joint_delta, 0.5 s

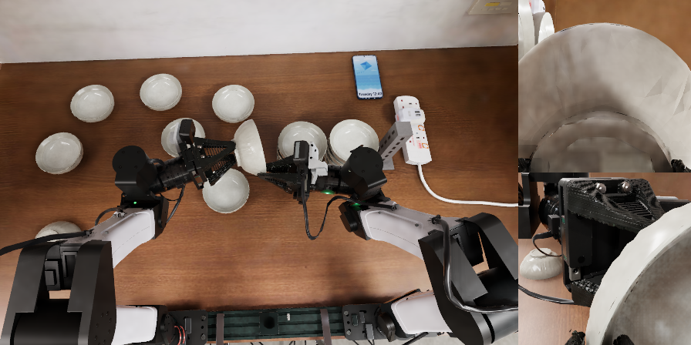R joints 19 96 32 65 -62 2, 291 13 210, 15 99 1, 99 -15 -2, 11. L joints -3 93 31 60 69 -89, 333 80 212, 33 -94 -1, 3 0 100, 57. Camera 66 24 793, 36 0 -93, -4 -100 -1

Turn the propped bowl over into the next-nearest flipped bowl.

R507484497460520465489 L525493493494529505515
